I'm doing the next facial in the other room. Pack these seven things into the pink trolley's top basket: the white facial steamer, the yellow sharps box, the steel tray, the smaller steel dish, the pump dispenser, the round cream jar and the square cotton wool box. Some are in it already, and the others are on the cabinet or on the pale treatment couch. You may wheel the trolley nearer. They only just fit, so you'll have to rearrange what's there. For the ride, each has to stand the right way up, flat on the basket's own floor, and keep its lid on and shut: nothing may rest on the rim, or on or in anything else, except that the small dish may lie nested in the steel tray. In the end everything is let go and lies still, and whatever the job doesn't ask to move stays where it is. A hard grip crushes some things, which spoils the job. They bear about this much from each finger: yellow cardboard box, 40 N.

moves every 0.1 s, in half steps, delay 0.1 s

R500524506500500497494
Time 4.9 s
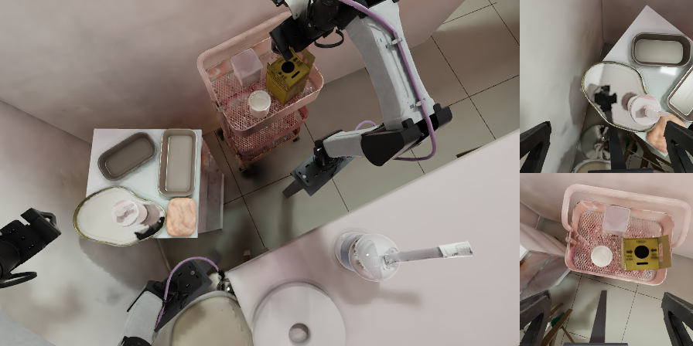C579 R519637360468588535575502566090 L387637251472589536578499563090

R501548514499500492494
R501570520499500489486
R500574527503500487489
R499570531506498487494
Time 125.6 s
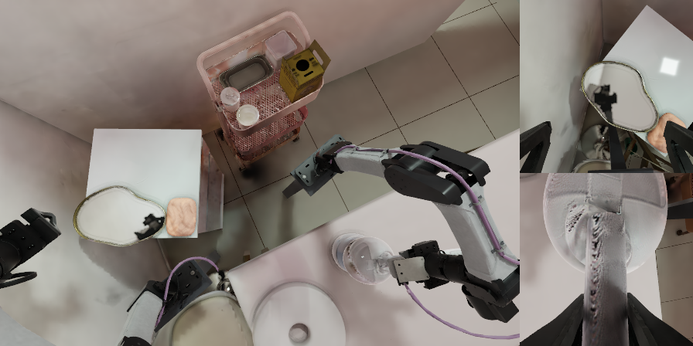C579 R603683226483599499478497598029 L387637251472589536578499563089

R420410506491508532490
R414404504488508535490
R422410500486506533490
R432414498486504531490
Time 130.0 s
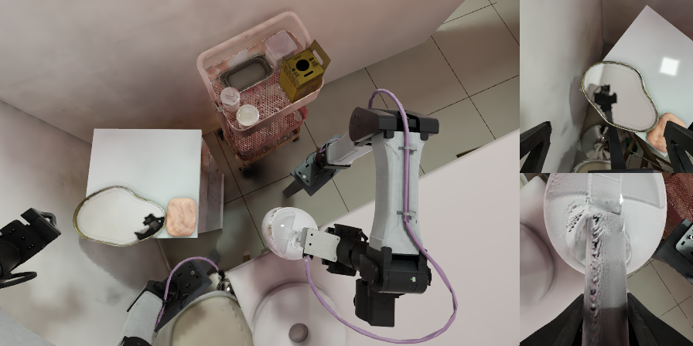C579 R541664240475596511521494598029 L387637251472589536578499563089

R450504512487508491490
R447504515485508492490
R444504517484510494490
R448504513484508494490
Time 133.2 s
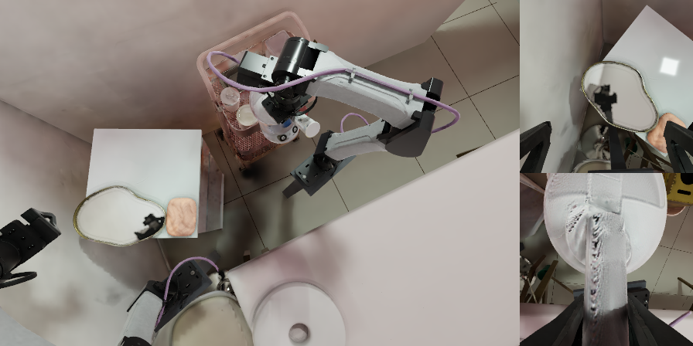C579 R521660326509598518577482561029 L387637251472589536578499563089

R406500564497494548490
R405500574499496550490
R403500585502498549490
R402500592505498552490
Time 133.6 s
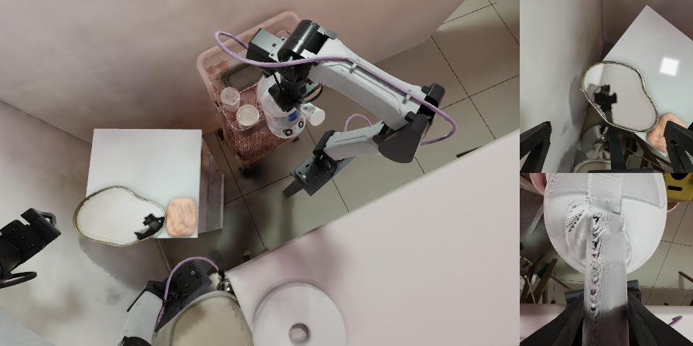C579 R525661333511598515579482559029 L387637251472589536578499563089

R401496597508496555490
R400492604512496556490
R400488609513494557490
R399488611515494556490
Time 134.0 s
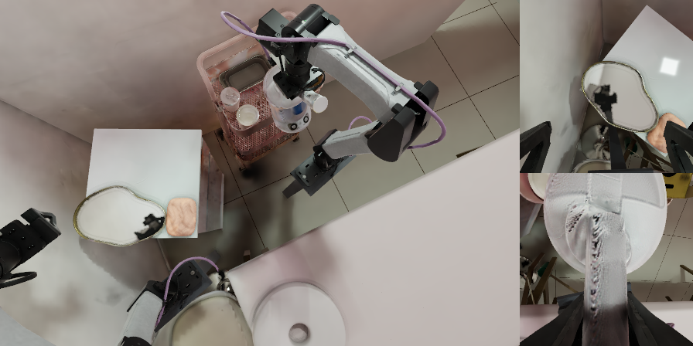C579 R529663341513599510582483555029 L387637251472589536578499563089

R399488608517494556490
R397488601520494555490
R395488586520492555490
R394486583520494555490
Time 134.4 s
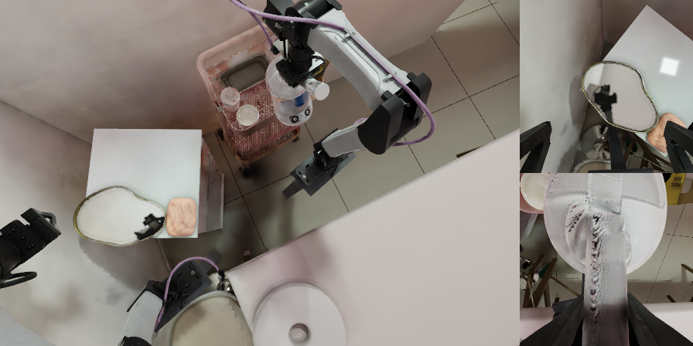C579 R530664348513599508583484554029 L387637251472589536578499563089

R396486584520494555490
R398486588523496555490
R399486590524496554490
R401486591524498554490
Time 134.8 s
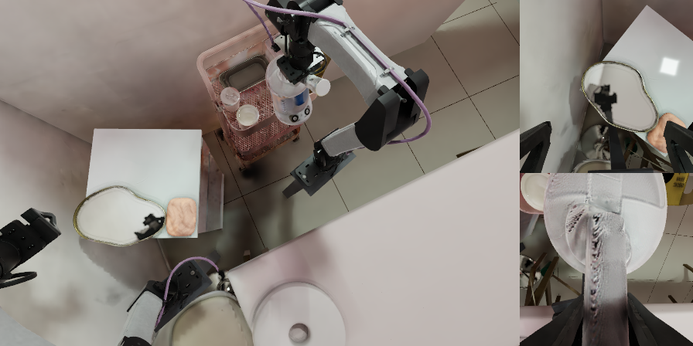C579 R531664350512599506583486555029 L387637251472589536578499563089

R399484595527498554490
R399484595527498554490
R399484592530498553490
R399484590530498553490
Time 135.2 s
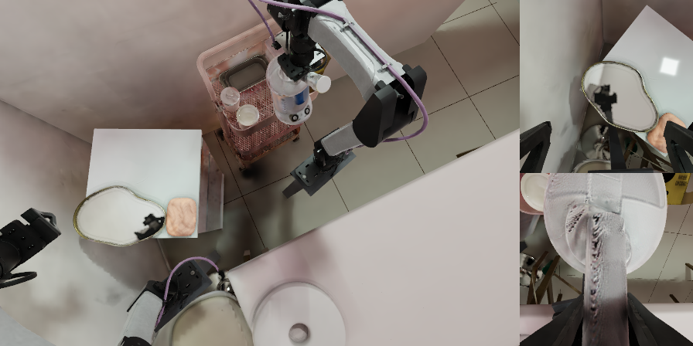C579 R531664352512599504583488554029 L387637251472589536578499563089

R399484587531498552490
R399482587531498552490
R399484587531498552490
R399482587531498552490
R400484582530498551490
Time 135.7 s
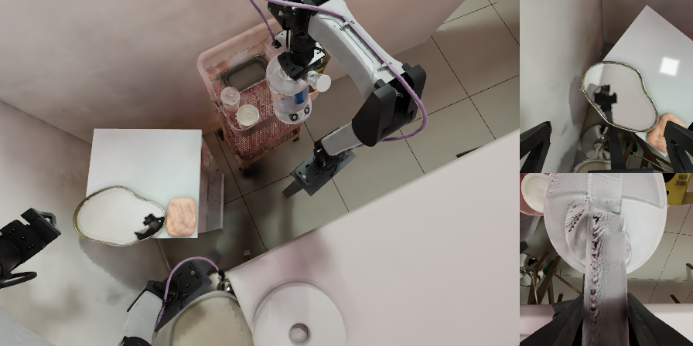C579 R531664352511599504583489554029 L387637251472589536578499563089

R404484578530496548490
R414486570528496546490
R422488564526496540490
R433488558525496535490
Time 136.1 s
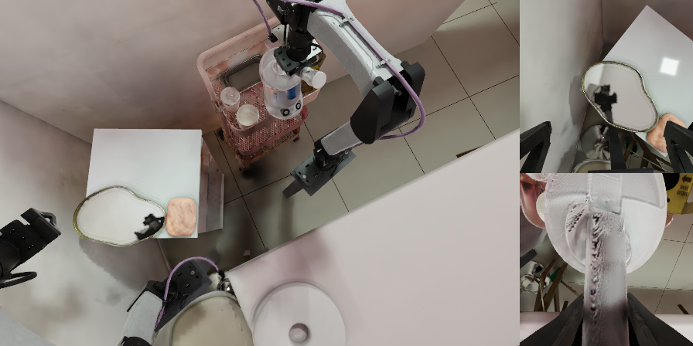C579 R526664356503600507584493554029 L387637251472589536578499563089

R442488553523498531490
R449488548523498526490
R456488547521498521490
R464490543521498519490
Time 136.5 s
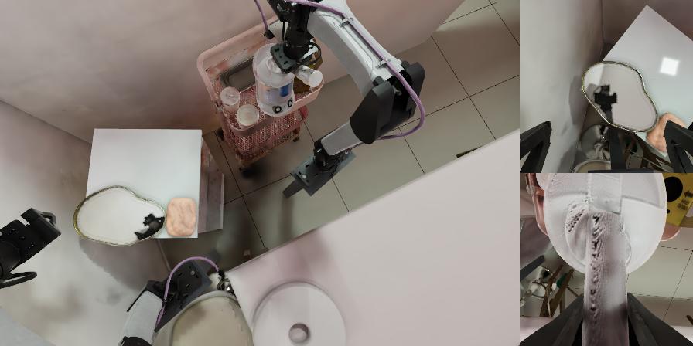C579 R523664357497600509584498554029 L387637251472589536578499563089

R470490537518498516490
R474492533515500513490
R479492530515500510490
R483492522512500508490
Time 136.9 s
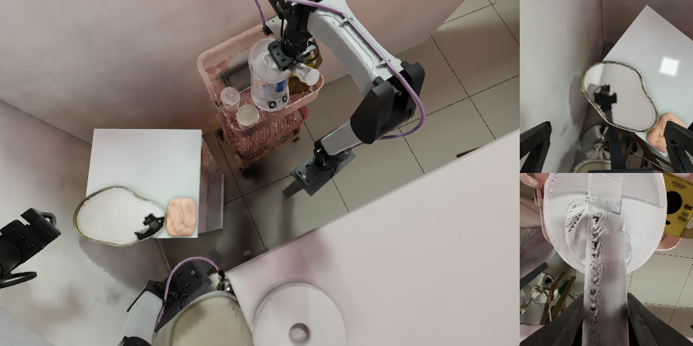C579 R520663360493599513584499554029 L387637251472589536578499563089

R488494516509500505490
R492496512506500505490
R495496506
R497498503
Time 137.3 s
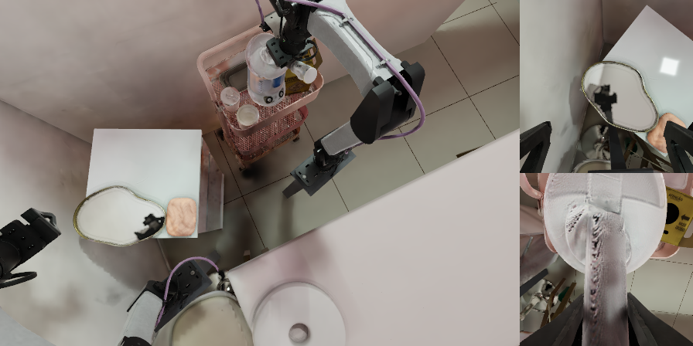C579 R519663362490598516584499554029 L387637251472589536578499563089

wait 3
R490502505503500497490
R482506511504500496490
R473508516504500493490
R467512522505502491490
